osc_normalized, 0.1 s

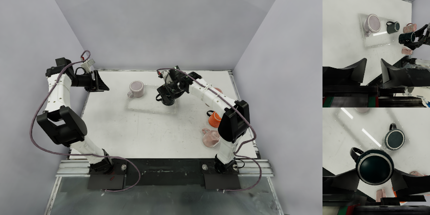R 368 -42 171, 38 36 -85, 67 -75 -2, 84. L 381 332 242, 50 -58 -65, -24 -81 53, 46. Camera -112 12 858, 51 0 -86, 0 -100 0

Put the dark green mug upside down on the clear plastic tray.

[0.008, 0.079, -0.030, 0.001, 0.005, 0.006, -0.52, 0.000, 0.000, 0.000, 0.000, 0.000, 0.000, -0.11]
